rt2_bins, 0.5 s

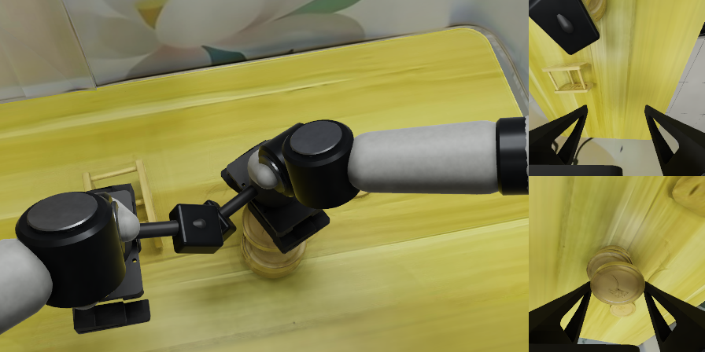R 403 15 68, 1 1 -100, 90 44 1, 78. L 317 194 173, 4 3 -100, -100 -2 -4, 89. Camera 30 92 868, 47 -8 -88, -17 -98 0

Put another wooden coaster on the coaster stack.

0 124 129 122 128 128 128 80 128 128 128 128 128 128 3
